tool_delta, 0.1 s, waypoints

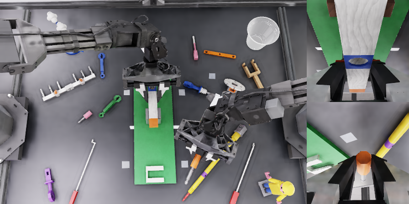R 108 740 65, -18 90 -39, 90 -1 -44, 16. L -11 731 226, 2 87 -49, 100 0 4, 24. Camera 800, -1 96 29, 100 1 0

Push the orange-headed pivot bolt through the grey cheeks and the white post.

R500500499501501500484 L496500507502497500476
